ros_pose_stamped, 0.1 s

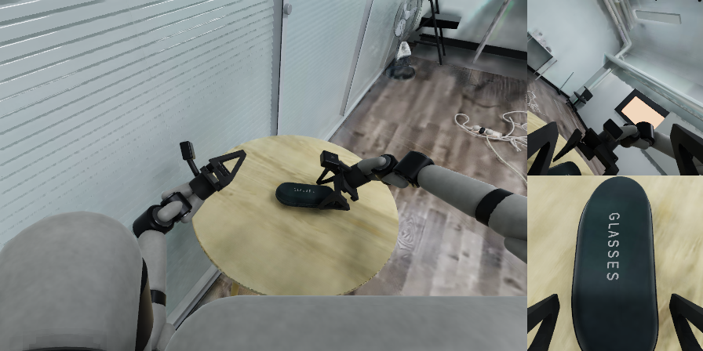R 535 -102 48, 5 70 -72, 100 -10 -2, 90. L 529 115 194, 48 -77 41, -71 -8 70, 89. Base. Camera 62 59 610, 70 0 -72, 0 -100 0
right_pose: {position: {x: 0.5348, y: -0.1018, z: 0.0483}, orientation: {x: -0.688, y: -0.620, z: -0.274, w: 0.260}}
right_gripper: {position: 0.0896}
left_pose: {position: {x: 0.5289, y: 0.1148, z: 0.1942}, orientation: {x: 0.543, y: -0.039, z: 0.495, w: 0.677}}
left_gripper: {position: 0.0892}
base: {forward: 0.0000, left: 0.0000, turn_left: 0.000}

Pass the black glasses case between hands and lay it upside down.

right_pose: {position: {x: 0.5355, y: -0.0957, z: 0.0351}, orientation: {x: -0.688, y: -0.620, z: -0.274, w: 0.260}}
right_gripper: {position: 0.0897}
left_pose: {position: {x: 0.5288, y: 0.1149, z: 0.1944}, orientation: {x: 0.543, y: -0.039, z: 0.496, w: 0.676}}
